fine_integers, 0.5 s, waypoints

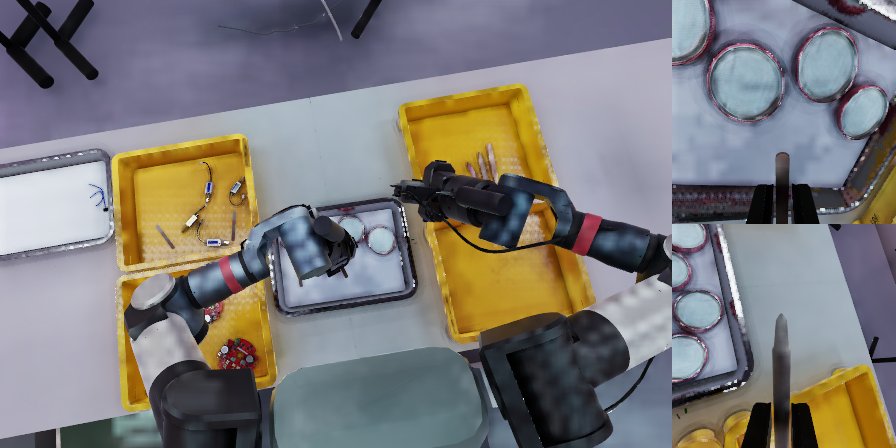R 372 -188 203, 51 42 -75, 86 -27 44, 9. L 270 6 102, 3 -25 -97, 27 -93 25, 7. Camera 69 33 1168, 25 -4 -97, -17 -99 -1
37220,-18753,20308,22321,18963,11110,948,27003,600,10204,28596,3971,-135,741

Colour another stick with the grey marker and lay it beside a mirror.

37220,-18747,20309,22322,18963,11112,0,24733,2629,5674,31303,357,28,0
